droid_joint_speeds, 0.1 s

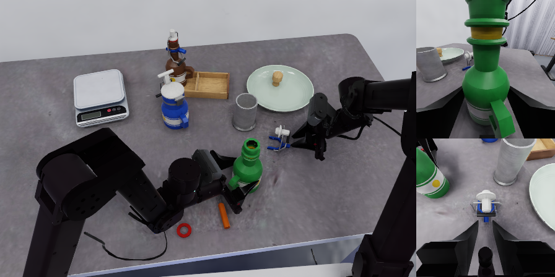R joints -10 108 64 -36 -39 -77, 366 -265 37, 22 60 -77, 94 -35 0, 28. L joints -52 124 44 68 15 5, 275 -113 53, 38 -90 -20, -92 -39 1, 70. Camera -117 14 717, 60 -6 -80, -10 -100 0

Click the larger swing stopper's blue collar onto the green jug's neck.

[0.01, 0.09, -0.01, 0.10, 0.00, 0.01, 0.68, 0.00, 0.00, 0.00, 0.00, 0.00, 0.00, 0.67]
